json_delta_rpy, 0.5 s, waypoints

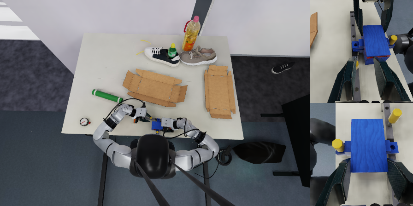R 195 -48 46, 3 68 -73, 100 -4 0, 46. L 228 36 76, -14 -83 -54, -99 14 3, 25. Camera 14 4 1000, 33 0 -95, 6 -100 2

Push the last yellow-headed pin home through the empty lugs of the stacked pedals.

{"right": {"position": {"x": 0.0, "y": 0.1, "z": 0.1}, "grip": 0.00}, "left": {"position": {"x": 15.2, "y": 4.1, "z": -0.5}, "rotation": {"roll": -1.4, "pitch": -2.0, "yaw": -3.3}, "grip": 0.37}}
